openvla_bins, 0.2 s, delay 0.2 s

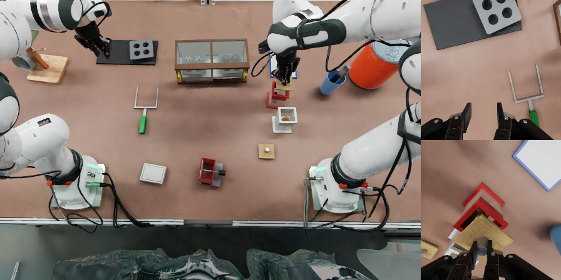R 313 -244 1025, 23 58 78, 79 -58 19, 18. L -428 -340 981, 0 35 93, 97 24 -10, 41. Camera 1034, -1 -36 -93

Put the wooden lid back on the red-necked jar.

128 128 128 128 128 128 0 128 128 128 128 128 128 115
